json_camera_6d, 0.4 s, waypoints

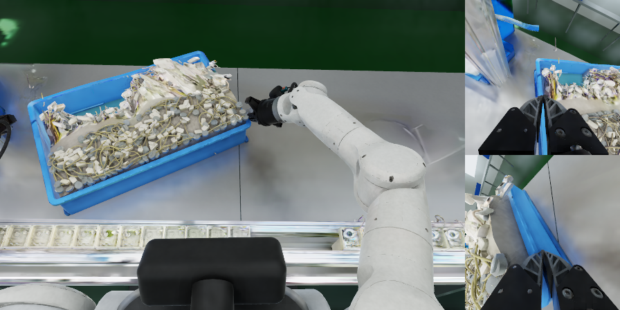R 41 -119 998, -61 2 79, 71 44 55, 0. L -566 -63 791, -5 -16 99, 91 -40 -2, 0. Camera 850, 3 -55 -84
{"right": {"position": [0.041, -0.119, 0.998], "rotation": [0.337, -0.898, 0.282, 0.713, 0.439, 0.546], "gripper": 0.000}, "left": {"position": [-0.566, -0.063, 0.791], "rotation": [-0.402, -0.900, -0.169, 0.914, -0.405, -0.018], "gripper": 0.000}}

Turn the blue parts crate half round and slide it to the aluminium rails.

{"right": {"position": [0.008, -0.103, 0.984], "rotation": [0.300, -0.899, 0.318, 0.691, 0.435, 0.577], "gripper": 0.000}, "left": {"position": [-0.567, -0.063, 0.791], "rotation": [-0.402, -0.900, -0.168, 0.914, -0.405, -0.019], "gripper": 0.000}}
